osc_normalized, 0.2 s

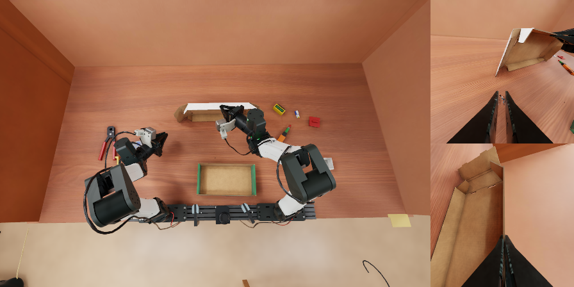R 424 -8 151, 70 69 -20, 29 0 96, 2. L 332 251 75, 76 -56 -33, -52 -83 23, 10. Camera 39 25 878, 30 0 -95, -1 -100 0

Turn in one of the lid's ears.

[0.073, -0.007, 0.011, 0.010, -0.178, -0.006, 1.00, 0.000, 0.000, 0.000, 0.000, 0.000, 0.000, 0.77]
